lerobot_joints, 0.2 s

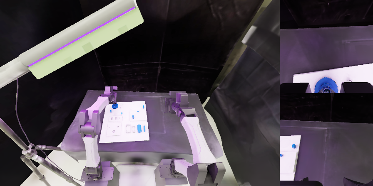R joints -1 71 71 -41 0 1, 335 -255 225, 75 -1 -66, -2 -100 -1, 74. L joints -6 121 95 -23 0 0, 528 199 68, 65 -6 -75, -10 -99 -1, 12. Camera -102 -9 882, 67 -3 -74, -3 -100 1
{"right_j1.pos": -0.7, "right_j2.pos": 71.3, "right_j3.pos": 70.7, "right_j4.pos": -40.7, "right_j5.pos": 0.1, "right_j6.pos": 0.6, "right_grip.pos": 100, "left_j1.pos": -5.8, "left_j2.pos": 121.3, "left_j3.pos": 95.2, "left_j4.pos": -22.7, "left_j5.pos": -0.1, "left_j6.pos": 0.2, "left_grip.pos": 16}

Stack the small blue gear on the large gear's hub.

{"right_j1.pos": -0.7, "right_j2.pos": 71.3, "right_j3.pos": 70.7, "right_j4.pos": -40.7, "right_j5.pos": 0.1, "right_j6.pos": 0.6, "right_grip.pos": 100, "left_j1.pos": -5.6, "left_j2.pos": 122.5, "left_j3.pos": 94.9, "left_j4.pos": -22.6, "left_j5.pos": 0.0, "left_j6.pos": 0.3, "left_grip.pos": 9}
